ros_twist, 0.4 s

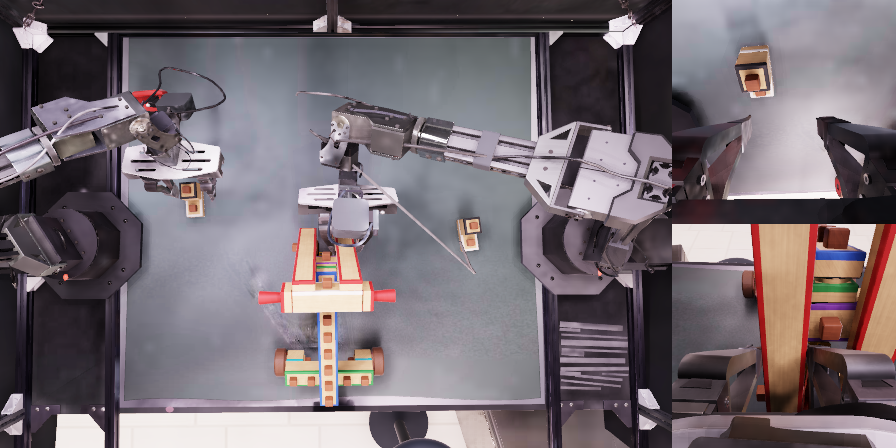R -12 -22 145, -82 1 -57, 0 100 3, 31. L 88 242 104, -35 -3 -94, -1 -100 4, 54. Camera 0 -1 846, 4 -1 -100, -1 -100 1

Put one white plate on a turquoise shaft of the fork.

right_twist: {linear: {x: 0.000, y: 0.000, z: 0.000}, angular: {x: 0.00, y: 0.00, z: 0.00}}
right_gripper: {position: 0.000}
left_twist: {linear: {x: 0.002, y: 0.005, z: -0.007}, angular: {x: 0.01, y: 0.01, z: 0.07}}
left_gripper: {position: 0.054}
